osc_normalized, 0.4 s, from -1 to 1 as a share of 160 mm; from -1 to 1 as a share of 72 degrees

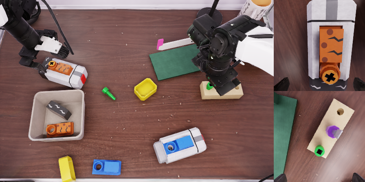R 331 -238 125, 13 -21 -97, -85 -52 0, 94. L 426 302 87, -3 -25 -97, -95 30 -4, 94. Camera 3 0 723, 43 0 -90, 0 -100 0

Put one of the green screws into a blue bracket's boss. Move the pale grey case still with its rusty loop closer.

[0.000, 0.000, 0.000, 0.000, 0.000, 0.000, -1.00, -0.002, 0.001, 0.000, -0.002, 0.001, -0.003, -1.00]
